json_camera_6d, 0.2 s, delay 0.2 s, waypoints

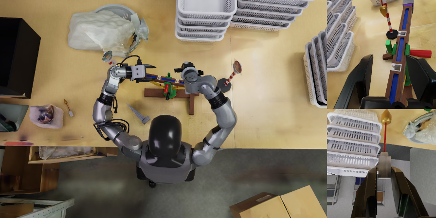R 93 -181 1028, -5 -55 84, -99 14 3, 15. L -41 -154 1102, 91 -4 41, 2 100 6, 41. Camera 1340, 0 -22 -98
{"right": {"position": [0.093, -0.181, 1.028], "rotation": [0.134, 0.826, 0.547, -0.990, 0.140, 0.030], "gripper": 0.015}, "left": {"position": [-0.041, -0.154, 1.102], "rotation": [0.408, 0.045, -0.912, 0.021, 0.998, 0.058], "gripper": 0.041}}

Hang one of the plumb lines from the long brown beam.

{"right": {"position": [0.081, -0.174, 1.086], "rotation": [0.003, 0.832, 0.554, -0.996, -0.047, 0.075], "gripper": 0.000}, "left": {"position": [-0.041, -0.154, 1.102], "rotation": [0.408, 0.045, -0.912, 0.021, 0.998, 0.059], "gripper": 0.042}}
